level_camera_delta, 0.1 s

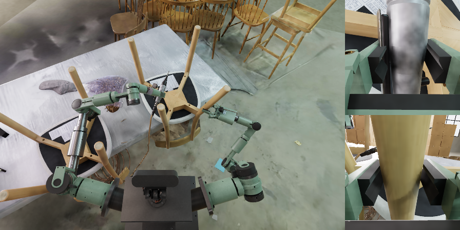R 238 993 642, -91 0 41, 41 -7 91, 40. L -58 984 733, 38 80 45, 89 -19 -42, 38. Camera 1174, 2 86 50, 100 -2 0

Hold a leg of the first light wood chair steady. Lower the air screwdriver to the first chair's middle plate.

R500500500500500500460 L548470509502515496462
